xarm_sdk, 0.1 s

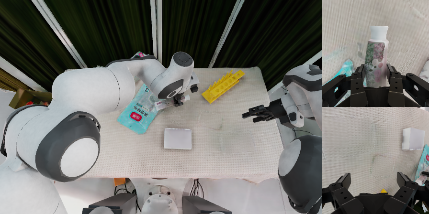R 467 -396 130, -8 57 -82, 0 82 57, 85. L 570 -53 80, -1 1 -100, -94 -34 0, 38. Camera 194 11 884, 38 0 -92, 4 -100 1
right.set_servo_cartesian([467.4, -396.4, 130.3, 145.0, -3.6, -177.6])
right.set_gripper_position(849)
left.set_servo_cartesian([569.6, -53.4, 79.7, 179.7, 0.5, -70.1])
left.set_gripper_position(383)

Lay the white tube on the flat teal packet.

right.set_servo_cartesian([467.4, -396.3, 130.4, 145.0, -3.6, -177.6])
right.set_gripper_position(850)
left.set_servo_cartesian([569.6, -32.3, 80.6, 179.5, 0.0, -65.4])
left.set_gripper_position(0)
